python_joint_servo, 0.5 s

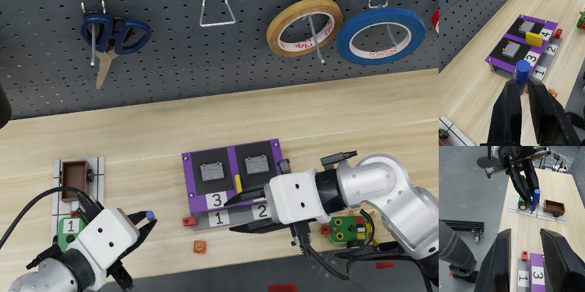R joints -39 -34 25 -8 12 12 64, 229 23 205, -7 91 -40, 98 14 15, 25. L joints -2 52 -5 -17 -22 10 -35, 246 139 149, 55 -66 -52, -81 -58 -13, 9. Camera 107 55 787, 35 -3 -94, -10 -100 0
right.servo_j([-0.679, -0.588, 0.428, -0.144, 0.210, 0.214, 1.116])
right.gripper.move(0.025)
left.servo_j([-0.033, 0.909, -0.084, -0.292, -0.380, 0.172, -0.617])
left.gripper.move(0.009)

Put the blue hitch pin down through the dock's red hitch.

right.servo_j([-0.782, -0.546, 0.486, -0.080, 0.191, 0.201, 1.159])
right.gripper.move(0.026)
left.servo_j([-0.157, 0.971, -0.181, -0.354, -0.342, 0.173, -0.748])
left.gripper.move(0.000)
